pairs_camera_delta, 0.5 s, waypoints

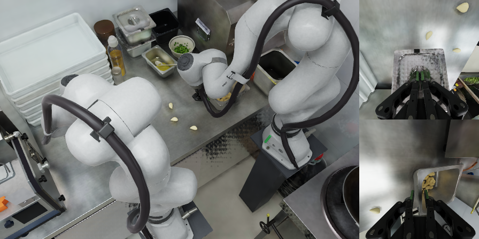R 140 -112 1432, 35 28 89, 75 -66 -9, 34. L -380 77 1283, -10 59 80, 61 67 -42, 8. Camera 1233, 0 -53 -85

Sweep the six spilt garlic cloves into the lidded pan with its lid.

R: position x=+2 y=+0 z=+1 rotation rx=-0.2 ry=-0.2 rz=+0.2 grip=-34 | L: position x=+1 y=+1 z=+0 grip=-8
